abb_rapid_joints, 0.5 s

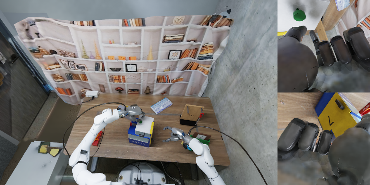R joints -85 -52 28 -145 5 -27 43, 403 -166 269, -7 64 -77, -97 15 21, 93, tips -72 -102 236, -71 -214 237, -21 -135 138, -1 -137 134, 13 -143 127. L joints 20 47 28 -106 17 -31 -37, 513 21 333, 4 -35 -93, 76 -59 26, 8, tips -58 156 213, -58 174 214, -33 154 123, -15 157 118, 1 164 112. Camera -62 9 1343, 64 3 -77, 4 -100 -1
T_ROB_R: MoveAbsJ [-85.2,-52.0,28.2,-145.0,4.8,-27.3,42.6], vmax, fine, tool0;
T_ROB_R: g_MoveTo 92.5;
T_ROB_R: Set_thumb [-71.5,-102.3,235.9];
T_ROB_R: Set_index [-70.6,-214.4,236.7];
T_ROB_R: Set_middle [-20.7,-135.0,138.2];
T_ROB_R: Set_ring [-0.7,-136.7,133.8];
T_ROB_R: Set_little [13.4,-142.8,127.1];
T_ROB_L: MoveAbsJ [20.1,46.6,27.9,-105.8,16.8,-30.6,-37.4], vmax, fine, tool0;
T_ROB_L: g_MoveTo 8.4;
T_ROB_L: Set_thumb [-58.0,156.5,213.0];
T_ROB_L: Set_index [-58.4,173.8,213.5];
T_ROB_L: Set_middle [-32.7,154.0,123.4];
T_ROB_L: Set_ring [-14.6,157.3,117.7];
T_ROB_L: Set_little [1.1,163.8,112.4];

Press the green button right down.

T_ROB_R: g_MoveTo 94.5;
T_ROB_R: Set_thumb [-71.3,-103.0,236.1];
T_ROB_R: Set_index [-70.4,-214.1,236.7];
T_ROB_L: MoveAbsJ [22.4,46.2,28.7,-104.5,19.8,-32.3,-34.3], vmax, fine, tool0;
T_ROB_L: g_MoveTo 7.5;
